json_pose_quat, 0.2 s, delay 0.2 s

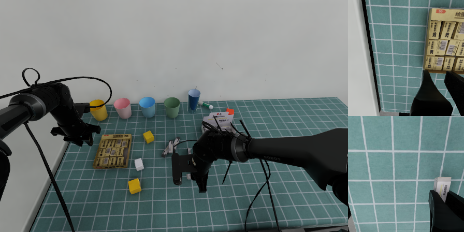R 235 -38 44, 4 3 -100, 100 3 4, 14. L 336 352 122, 0 1 -100, 4 -100 -1, 28. Camera 25 49 603, 66 -3 -75, -3 -100 1
{"right": {"position": [0.235, -0.038, 0.044], "rotation": [0.004, 0.697, 0.717, 0.024], "gripper": 0.014}, "left": {"position": [0.336, 0.352, 0.122], "rotation": [0.004, -1.000, -0.018, -0.002], "gripper": 0.028}}

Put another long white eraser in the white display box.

{"right": {"position": [0.290, -0.087, 0.063], "rotation": [0.050, 0.689, 0.720, 0.061], "gripper": 0.007}, "left": {"position": [0.336, 0.351, 0.122], "gripper": 0.027}}
